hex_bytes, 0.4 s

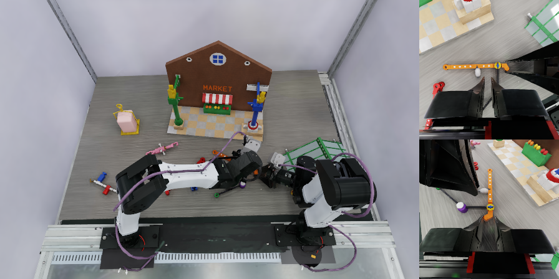R 168 947 395, -84 28 47, 48 -1 88, 24. L 102 909 397, 35 69 63, 87 2 -49, 12. Camera 966, -2 87 50, 100 2 0

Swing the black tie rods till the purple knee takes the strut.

800800800800800800FFF7E48AA7EC8008BA7F3D8D
